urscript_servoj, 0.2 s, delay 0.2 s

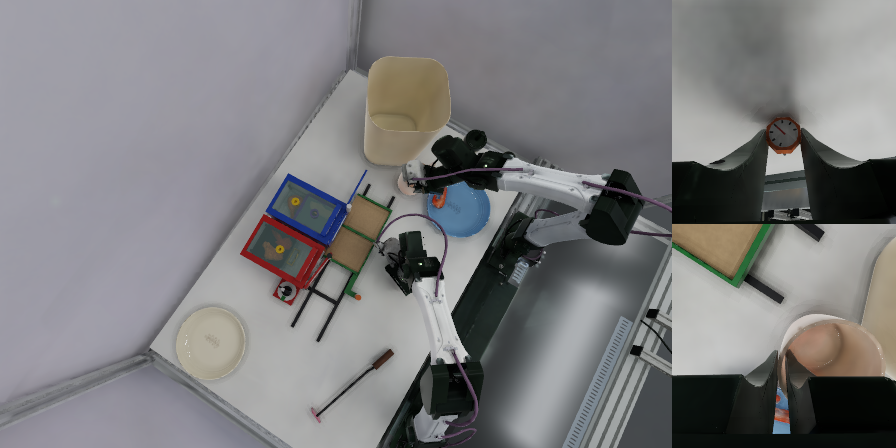R joints -1 89 53 -22 -23 -32, 351 -263 80, 52 38 -77, 60 -80 1, 5. L joints -53 127 97 -61 1 -32, 214 -17 19, -3 1 -100, -36 -93 0, 30. Camera 405 95 986, 10 -15 -98, -84 -54 0
servoj([-0.0193, 1.5451, 0.9301, -0.3877, -0.4018, -0.5524]) # right
rq_move(240) # right
servoj([-0.9316, 2.2166, 1.6992, -1.0711, 0.0250, -0.5544]) # left
rq_move(167) # left

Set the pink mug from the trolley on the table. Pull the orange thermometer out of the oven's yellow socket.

servoj([-0.0193, 1.5510, 0.9321, -0.3951, -0.4038, -0.5534]) # right
rq_move(255) # right
servoj([-0.9315, 2.2153, 1.6978, -1.0760, 0.0250, -0.5561]) # left
rq_move(107) # left
